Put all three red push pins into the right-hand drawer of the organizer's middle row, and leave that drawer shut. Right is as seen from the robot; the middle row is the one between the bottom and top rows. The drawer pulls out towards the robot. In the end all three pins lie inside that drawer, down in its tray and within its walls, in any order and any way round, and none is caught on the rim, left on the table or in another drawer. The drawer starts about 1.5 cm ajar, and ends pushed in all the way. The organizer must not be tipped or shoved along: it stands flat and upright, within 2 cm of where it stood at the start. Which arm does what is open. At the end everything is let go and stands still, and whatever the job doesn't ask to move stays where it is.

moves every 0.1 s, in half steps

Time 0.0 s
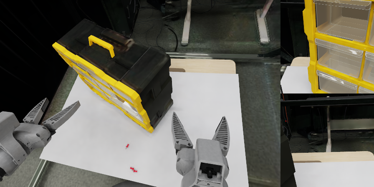C558 R514612297514543589599502483119e476591144 L404607317517543589598499481119e365590165 E500536

R500502500 L515512483492504501493 E499498
L528522465484510503493
L545532446475516506481
L556538434469520509486
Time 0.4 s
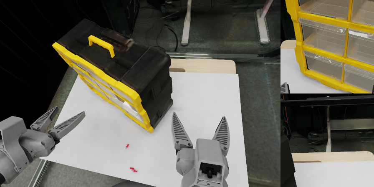C558 R514612297514543589599502483119e476591144 L412614308523556580596499473099e365588167 E500536

L561538429469520509480
L558540433477520508486
L534518462483512507495
L529522456477512510487e397416575
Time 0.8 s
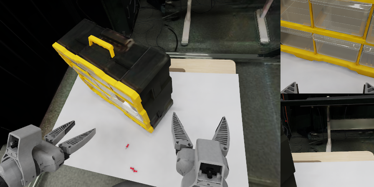C558 R514612297514543589599502483119e476591144 L421621297528567569593499463080e365586171 E500536

L550534435468516516486e386380603
L544552411458520526479e401354621
L542566389449524531486e431338628
L539576374444526538481e468328631
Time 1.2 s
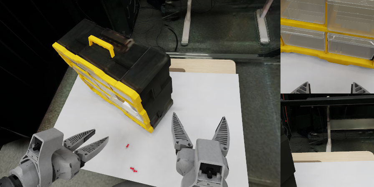C558 R514612297514543589599502483119e476591144 L437626288534575557587498451046e357574183 E500536

L532582365440526543487e504320629
L517576377444524542484e534328616
L506562395452520541490e559338597
L490532443469510532492e559372569
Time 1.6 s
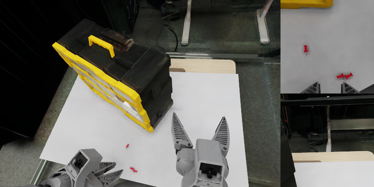C558 R514612297514543589599502483119e476591144 L446641265524593526578498438025e362553198 E500536

L487496496487502518500e543416539
L502484512
L507490505
hold
